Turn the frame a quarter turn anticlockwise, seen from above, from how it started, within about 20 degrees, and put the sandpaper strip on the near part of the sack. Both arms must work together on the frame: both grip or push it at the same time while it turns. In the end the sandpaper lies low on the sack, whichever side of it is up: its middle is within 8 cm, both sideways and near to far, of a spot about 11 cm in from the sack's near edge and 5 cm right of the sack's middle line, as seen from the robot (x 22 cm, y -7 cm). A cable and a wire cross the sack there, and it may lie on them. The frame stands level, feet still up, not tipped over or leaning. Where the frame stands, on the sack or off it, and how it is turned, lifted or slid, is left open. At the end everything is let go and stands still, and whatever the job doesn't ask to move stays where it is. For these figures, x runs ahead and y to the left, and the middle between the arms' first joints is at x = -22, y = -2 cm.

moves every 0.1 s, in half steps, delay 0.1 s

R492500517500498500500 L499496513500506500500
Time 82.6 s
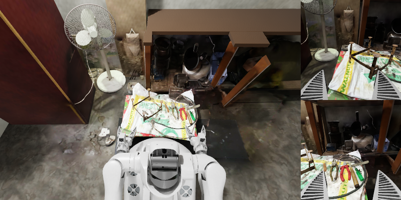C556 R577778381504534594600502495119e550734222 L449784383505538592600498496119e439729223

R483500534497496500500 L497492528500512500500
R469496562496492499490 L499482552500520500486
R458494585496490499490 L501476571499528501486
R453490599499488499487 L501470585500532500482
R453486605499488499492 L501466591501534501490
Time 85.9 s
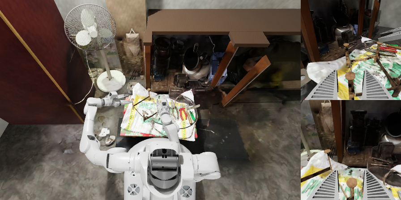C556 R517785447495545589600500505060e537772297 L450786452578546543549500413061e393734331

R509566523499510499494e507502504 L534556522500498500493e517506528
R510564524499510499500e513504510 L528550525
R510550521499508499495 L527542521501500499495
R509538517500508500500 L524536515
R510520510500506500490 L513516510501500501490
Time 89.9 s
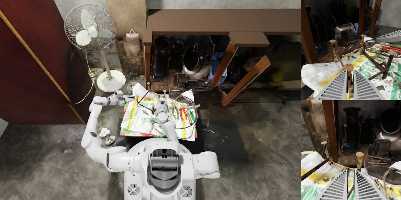C556 R519790455503545589600500497024e539772303 L458790458577547543549500413024e395732337

R537502565500496500529 L502488513501500499529
R530498549500498500519e529500548 L503492508501500499519
R529502551501500499506 L511506508500500500505
R532510562500500497500 L520522511e507498513
R526520565501500499495 L528530517501500499495e514502520
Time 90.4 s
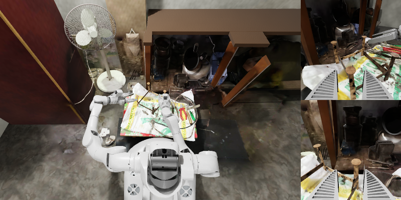C556 R525793468500546589600500500062e544772315 L460792460577547543549499413062e397732340

R515522556501500499495 L528524522504498499495
R510528549500502500493 L533526521501498499494
R510526549 L534534520
R509520545500502500495 L530528518501500499495
R509516540 L527520518
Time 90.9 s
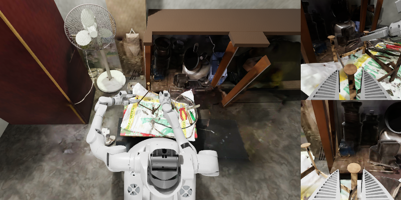C556 R526799479500546589600500500052e546769323 L466799463577547544550500413052e401734344

R507506524501500499490 L517510511501500499490
R509498511503500500490e509500508 L509500506501500499490
R509496506501502499490 L503498503501500501490
R506498503500502500490 L501498501501500501490
R503498503500500500490 L501500501500500500490
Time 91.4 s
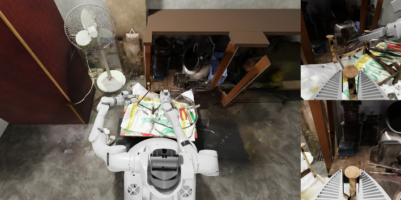C556 R527801483500545589600500500035e547768326 L469801465577546544549500413034e403735346

R504498501500500500490 L500502500500500500490
R503498500500500500490 L501500501500500500490
R501498501500500500490 L503498500500500500490
R500500500500500500491 L503500500500500500490
R500500500500500500491 L503498500500500500495
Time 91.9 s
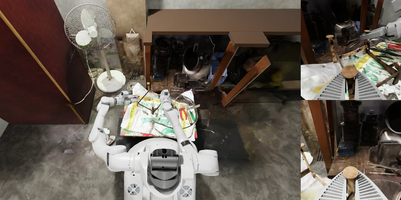C556 R527801483500545589600500500018e547768326 L468801465577546544550500413020e403735346

R500500500500500500495 L501498499500502500495
R499500501500500500495 L501498499500502500495
R500486500500500500495 L501486499501500499505
R500472500500500500505 L503474500
R499456501 L501456499
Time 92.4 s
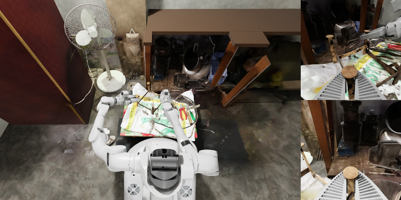C556 R527799483501546589600499500018e547768327 L469799465577546544549501413020e403734345

R496446501 L500444500
R496450501 L499450501
R499460501 L500460500
R499476501 L500476500
R497486503 L501486501e496488504
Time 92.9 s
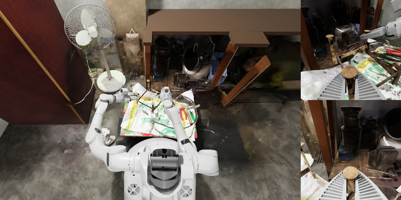C556 R527790483500545589600499500018e546767328 L469790465577546544550501413020e400732344

R499494501 L501494501e499490504
R499494501 L500490503
R499496501 L500492503
R499496501 L501492501
L501494501
L501494501
L501496501
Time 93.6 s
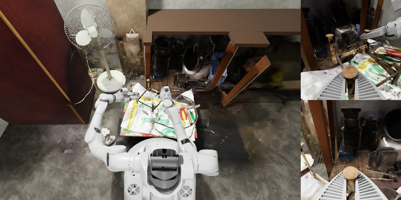C556 R527789483500545589600499500018e546766329 L469790465577546544550501413019e399731344

hold
hold
hold
R493500501500494500500 L498500487500494500500
R487500504500488500500 L497500477500488500500
R476504504500480500500 L497508455499478501500
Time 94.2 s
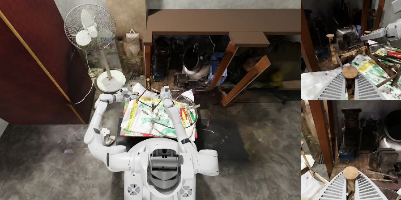C556 R526788484497545589600500503018e548766330 L468788465575545548553501415019e396731338

R470506504499474499500 L495516439496472501500
R463506503499468499500 L498526422494470503500
R460506503499466499500 L502530418494468503500
R459506502499466499500 L506534417494468503500
R456504502500468497500 L509534416493468501500
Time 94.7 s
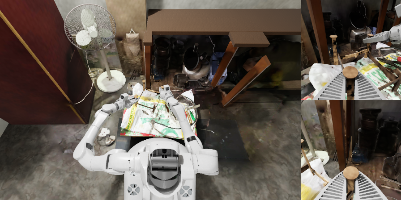C556 R518789485474545586596501528018e559766334 L466786453557544569576502435019e388733316

R455502500500468497500 L513530418494468500500
R453500499501468499500 L518526419494468500500e512550419
R450498496501468499500 L519522423496468499500e522560429
R449498495500466500500 L522516429497468497500
R446496495500466500500 L522510435497468497500
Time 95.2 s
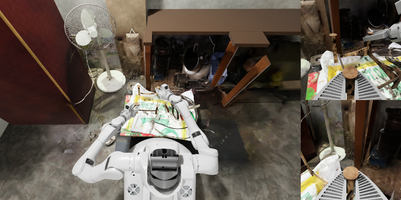C556 R506790484452546575585500553018e568762341 L467789437533545583592502462019e390742298

R446494492500468500500 L522506438497468497500
R443494489503468500500 L522502443499468499500
R443494486503468500500 L521498448500466500500
R443494483501466499500 L519494455501466499500
R445494485501466499500 L517490460501466499500e607590477
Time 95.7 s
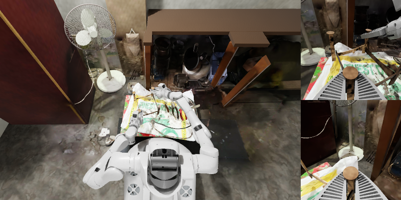C556 R494790481435545561568500573018e571756348 L472791424510547588599501488019e402757291

R445494482501468499500 L515490465501466499500e624588474
R445496479501470499500 L515492465501464499500
R459512485501478499500 L511508477501474499500
R476526490501486499500 L506526489500484497500e568522466
R486526492500492500500 L499526493500490500500e549512464
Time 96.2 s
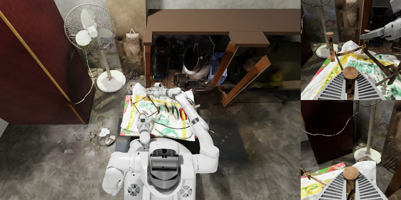C556 R482791477422545544549500587019e566747356 L476792416488546588599500514018e426773286

R491526492 L496526493
R496526496 L494524497
R499526496 L493522499e522500469
R499522496 L493518499e532502464
R497520494 L493518496
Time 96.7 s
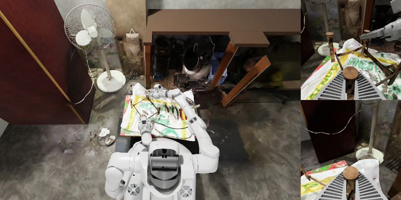C556 R481796477421544543548501588019e563746357 L476797415486546588599500516018e433774279

R499518496 L493516496
R499516496 L493514499e525500474
R500516497 L493514499e532500470
R500520494 L493518496
R500518494 L494516497
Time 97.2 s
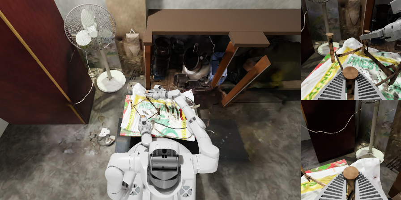C556 R480798477421544543548500588019e561746357 L476799415486545588599499516018e438774274

R503514494 L494512497
R503512494 L494510497e513500490
R503512494 L494510497e513500490
R501512493 L494510494
R501512493 L493508496
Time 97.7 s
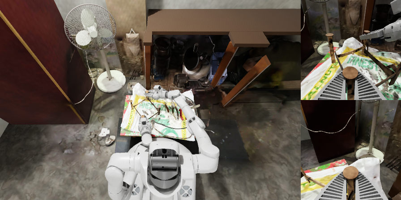C556 R480798477421544543548500588019e561746357 L477799415486545588599499516018e440774273

R501512493 L493508496
R503510494 L493508496
R503510494 L493508496
R503510494 L493508496
R503510494 L494506497
R503510494 L494506497
R501510496 L494506497
R501510496 L494506497
R501510496 L494506497
R501508496 L494506497
R501508496 L494506497
R501508496 L494506497
R503508494499500499538 L494506497499500501538
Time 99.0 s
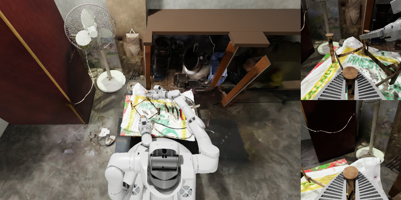C556 R480799477421544543547500588019e562746357 L476800415486546588599499516019e440774273

R503508494499500499538 L493506496499500501538
R518494493500500497525 L496486487499500501524
R528476488501500499505 L500466480e527496479
R551454480500502500500 L503442466501502501500e527494467
R566438473499506499500 L508432452500504500500
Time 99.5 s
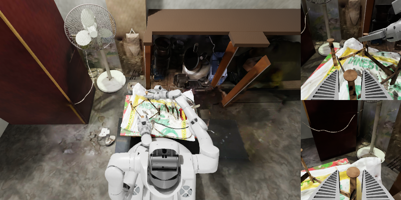C556 R483794473421545541546500589055e569750353 L476794412486545588599500515055e440772269

R586448464497516494500 L508436446500518500500
R593464457494526492500 L507446445499528501500
R590488451493532490500 L507464450499528501500
R582502451491534489500 L507476462499522501500
R576514451490534490495 L504490479499512501500
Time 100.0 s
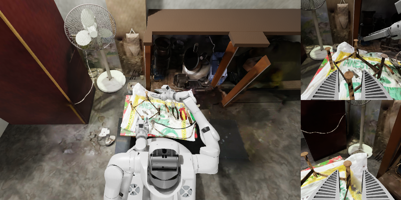C556 R504784464434551555564499577055e583759342 L478782401502546589600500497055e433768262

R573516451490534490495 L503498491
R570526451489534492495
R566534450487534493500
R565556451489534494500
R563570453489532494500
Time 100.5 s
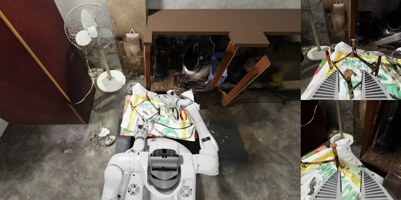C556 R521790454457560567584500554049e580768330 L479781400504546589600501496055e430766260

R562584457489530494500
R556588463490528496500
R544572470491522497500
R532550479496516499500
R521522493499508499500e506504483
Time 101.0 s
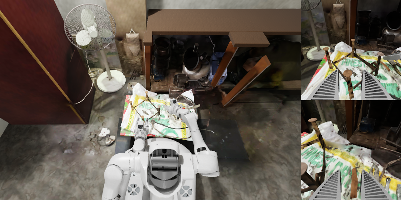C556 R532808446473567569593500536049e572774318 L479781399504546589600501495055e430766260

R513506498e511500497
R513496504
R509494506
R507494504
R507494504
R506496503
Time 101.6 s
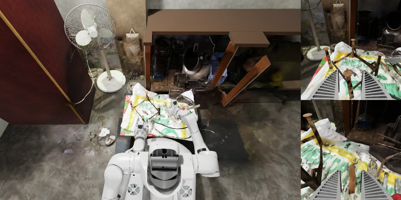C556 R534809446474567569594500535049e572775316 L479781399504546589600501495055e430766260

R504496501
R504498501
R501500501
R501500501
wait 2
R497520509500502500495
R494540517500502500495
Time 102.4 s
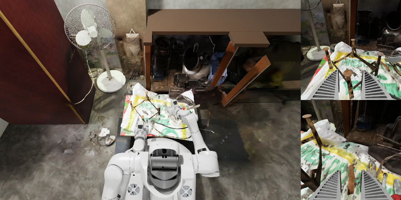C556 R534809447474567570594500535048e572775316 L479781399504546589600501495055e430766260

R489558520500500500494
R487568524
R492546514
R496530507
R494530503
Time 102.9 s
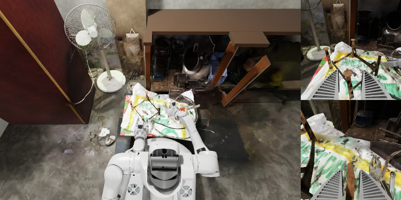C556 R533821452475566570594500533040e573775315 L479781399504546589600501495055e430766260

R494524500499500499495
R496512496499500499495e510498501
R496506496500500500492e510498501
R500502500500498500492
R497502500500498500492
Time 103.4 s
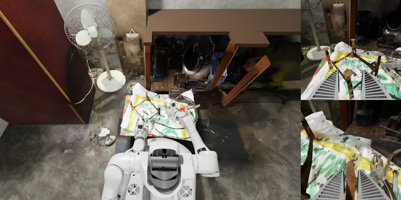C556 R533824452475566570594500533028e574775315 L479781399504546589600501495055e430766260

R496502499499498499492
R497502497499500499492
R499502499500500500492
R499502499500500500492
R499502499500500500494
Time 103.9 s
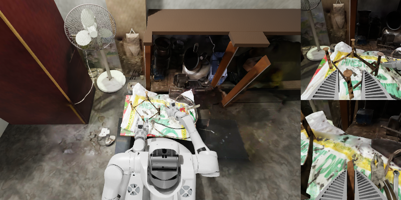C556 R532824452475567570594500533014e574775316 L479781399504546589600501495055e430766260

R499502499500500500494
R500502500500500500495
R500500500500500500495
R501486496500500500506
R503472494
